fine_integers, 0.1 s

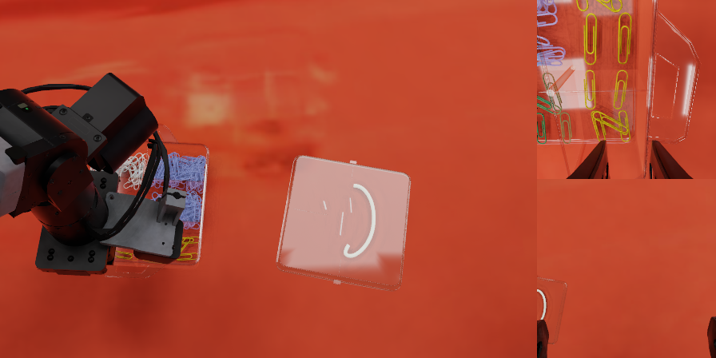R 277 -356 315, 47 0 -88, 0 -100 0, 98. L 194 155 55, -3 0 -100, -100 5 3, 27. Camera 3 -8 712, 38 -3 -92, -1 -100 3
27699,-35593,31458,-30467,-67,-7611,9820,19384,15505,5454,21596,-22592,-326,2691

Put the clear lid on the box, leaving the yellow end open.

27698,-35591,31460,-30466,-68,-7611,9820,19672,13506,11145,21605,-22815,-228,2750
